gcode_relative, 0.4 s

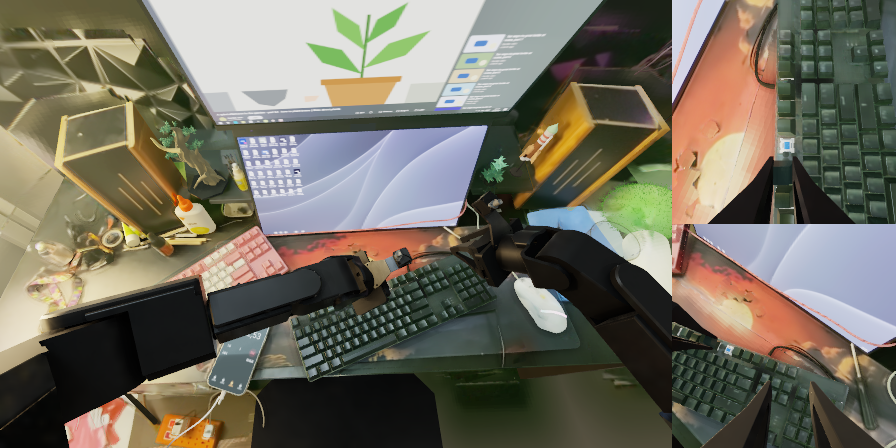R 461 -205 163, 50 43 -75, 65 -76 0, 28. L 428 -66 63, 26 -53 -80, -93 -36 -7, 14. Base. Camera 218 24 655, 51 0 -86, -1 -100 -1

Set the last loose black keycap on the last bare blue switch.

T1 G91 G1 X0.0 Y0.0 Z0.0 A0.0 B0.0 C0.0 S29.9
T2 G91 G1 X3.5 Y-1.1 Z-6.8 A-0.1 B-0.1 C0.3 S11.7
